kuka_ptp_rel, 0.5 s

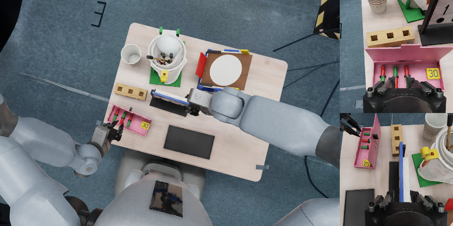R joints 52 66 -111 111 84 -21 -9, 371 0 209, 2 37 -93, 100 -5 0, 34. L joints -29 -32 139 -132 -92 -28 -50, 220 250 90, 44 -8 -89, -17 -99 0, 24. Camera 273 36 1138, 4 1 -100, 26 -97 0

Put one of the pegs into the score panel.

R: PTP_REL {A1 0.97, A2 1.10, A3 -1.33, A4 0.00, A5 1.05, A6 1.37, A7 0.15}
R: GRIP(34.2)
L: PTP_REL {A1 11.86, A2 3.43, A3 -8.10, A4 3.00, A5 6.15, A6 -2.04, A7 -3.58}
L: GRIP(24.4)
